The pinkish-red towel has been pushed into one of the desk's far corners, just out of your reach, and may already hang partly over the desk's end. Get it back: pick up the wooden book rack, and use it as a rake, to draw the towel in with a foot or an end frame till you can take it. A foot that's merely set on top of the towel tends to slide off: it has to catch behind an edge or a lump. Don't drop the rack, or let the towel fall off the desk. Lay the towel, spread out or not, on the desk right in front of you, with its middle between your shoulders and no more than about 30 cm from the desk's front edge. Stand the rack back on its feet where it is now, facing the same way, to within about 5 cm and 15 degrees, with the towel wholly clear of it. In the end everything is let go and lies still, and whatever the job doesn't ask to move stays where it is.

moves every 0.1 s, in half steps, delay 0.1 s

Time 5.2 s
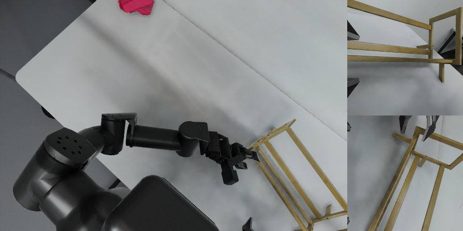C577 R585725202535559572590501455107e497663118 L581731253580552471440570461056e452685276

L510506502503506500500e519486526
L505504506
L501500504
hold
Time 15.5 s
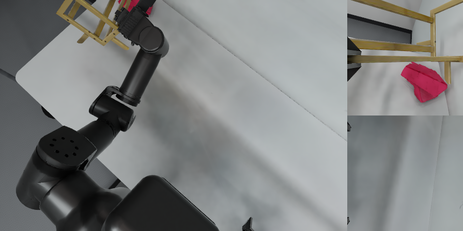C577 R585725202535559572590501455107e497663118 L451699397461568563567567469012e458674292

L488484519504496502490
L491486517
L490486515503496503490
L488484517503494503490
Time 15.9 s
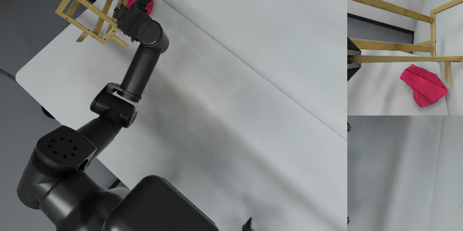C577 R585725202535559572590501455107e497663118 L450699399460567562568567471012e459672294

L488484517504496502490
L493486513
L494486508
L496486507
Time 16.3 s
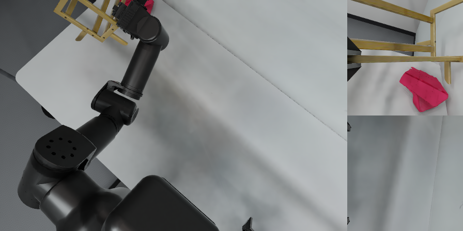C577 R585725202535559572590501455107e497663118 L449699401458567561569567473012e460670295

L497488506
L496488504
L496488504
L496488504
L497494503
L497496503
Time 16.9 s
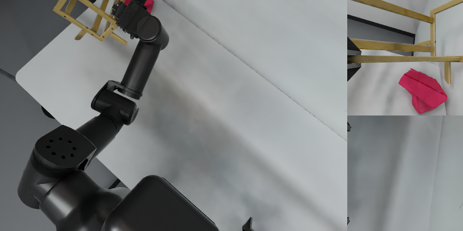C577 R585725202535559572590501455107e497663118 L448698402458566562568568474012e460670295

hold
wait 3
L485508514501502501490
L472516526503504503490
L455528534503504503490
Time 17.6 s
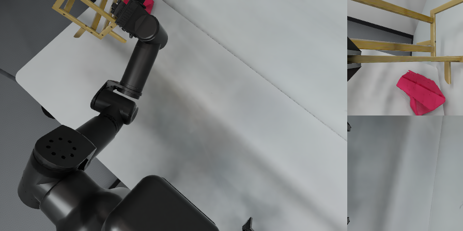C577 R585725202535559572590501455107e497663118 L447698404458565564567569474012e459670296

L451536538501506504490
L455532531501504504490
L457534530503504503490
L457542536503506503490
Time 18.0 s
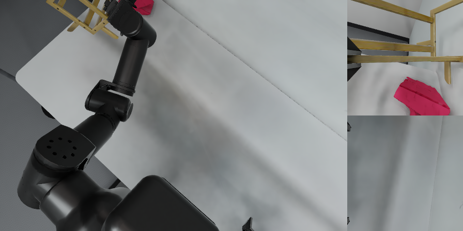C577 R585725202535559572590501455107e497663118 L439703412459562567564572473012e455670297

L460538527501504504490e467496512
L467548520503502503490e471498510
L471556522504504504490
L481550512
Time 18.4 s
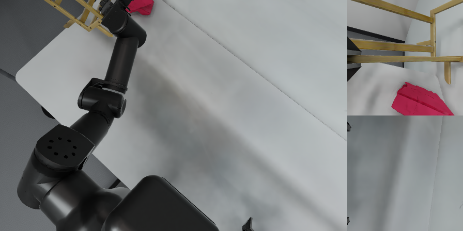C577 R585725202535559572590501455107e497663118 L432711419460558571562574474012e450669300

L487554504499502501490
L495560510
L497550500
L497540497
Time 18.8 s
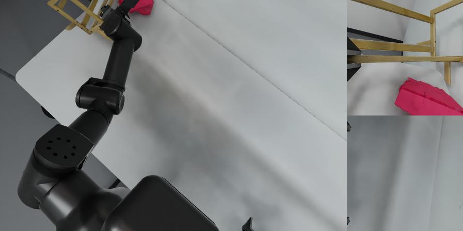C577 R585725202535559572590501455107e497663118 L430722420461558572560575473012e449668301

L501536504501502499490
L512534486499500499490
L519520471496496498490
L531506460497496500490
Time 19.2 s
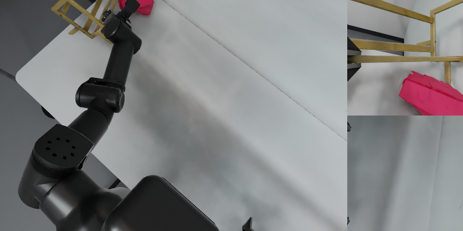C577 R585725202535559572590501455107e497663118 L431728419461558571561575473012e450668301

L537500452494496500490
L541498447494496500490
L543496446494496500490e504526466
L537496440494496500490e494530464
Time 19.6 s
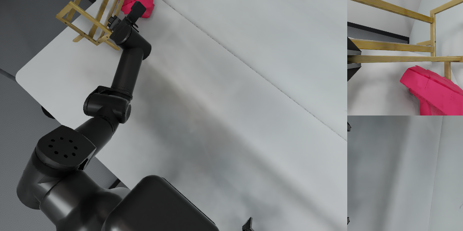C577 R585725202535559572590501455107e497663118 L437726410458560568563573473012e454673294

L530494439
L523500431497500503490
L521508426
L509510422
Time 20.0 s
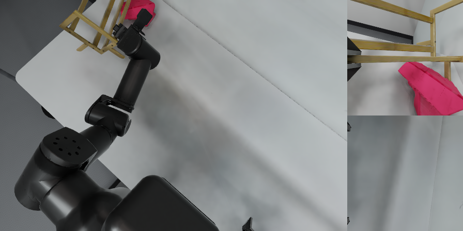C577 R585725202535559572590501455107e497663118 L443724398456561566562573473012e452679286

L505510421e461536444
L502512446e464522465
L496508449499506501490
L491504435
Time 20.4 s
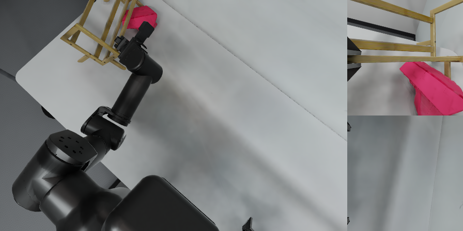C577 R585725202535559572590501455107e497663118 L444725385457562566563573472012e447685277

L490510446
L493514443497504500490
L493508432
L493512443
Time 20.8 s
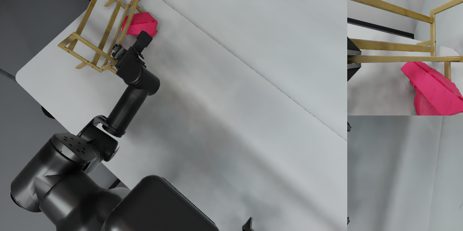C577 R585725202535559572590501455107e497663118 L443724373459561568562573472012e441689267

L493516440499504501490
L493508432
L493512443
L493514443497502500490
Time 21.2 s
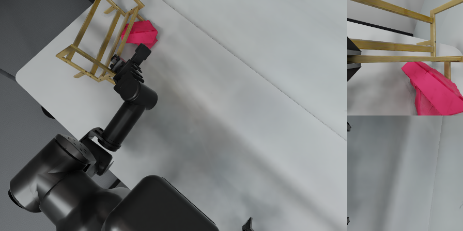C577 R585725202535559572590501455107e497663118 L442725364460561569561573471012e437691257

L493508432499504499490
L493510443
L492512442499502501490
L491508432499504501490
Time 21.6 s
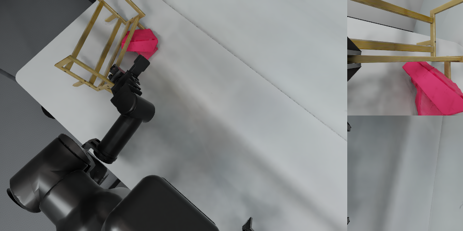C577 R585725202535559572590501455107e497663118 L441725353462560570561573470012e432691246

L493512443e472494452
L492512445
L490504446500502500490
L492510442
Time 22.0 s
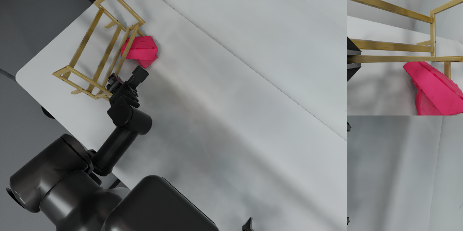C577 R585725202535559572590501455107e497663118 L440726343464561571561573468012e429690238

L494510464
L494508470499502501490
L495506469
L495506469
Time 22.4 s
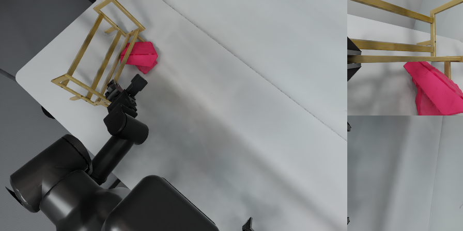C577 R585725202535559572590501455107e497663118 L439726336465560571560573468012e425688232

L495506474
L495506477
L495506480
L496506481497502500490
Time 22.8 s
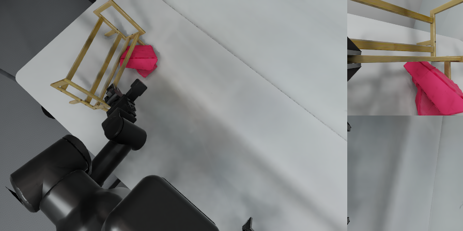C577 R585725202535559572590501455107e497663118 L439727333465560572560573468012e423687229

L496506481
L498506483
L498504486
L497504491
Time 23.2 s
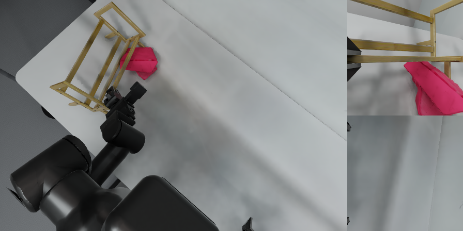C577 R585725202535559572590501455107e497663118 L439727330466561572560573467012e421686227

L497506494
L497506494
L497504494
L497504494
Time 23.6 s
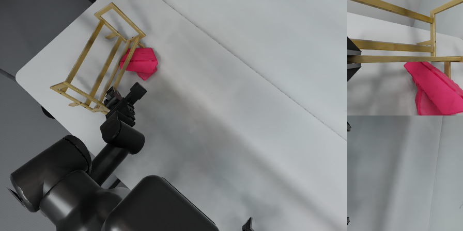C577 R585725202535559572590501455107e497663118 L439727330466561572560573467012e420686227

L497504497
L497504497
L497504497
L499502499
L499502499
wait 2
L491492511504502499490
L481480523506502497490
L475444537513508493490
L477410552519516491490
L513410526517526492490e421470509
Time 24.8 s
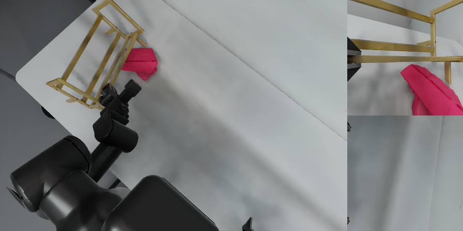C577 R585725202535559572590501455107e497663118 L436721334471560575562571467012e415684227

L550424497516534493490e425466502
L573456478509534495490
L569480471504526499490
L570490470503524500490
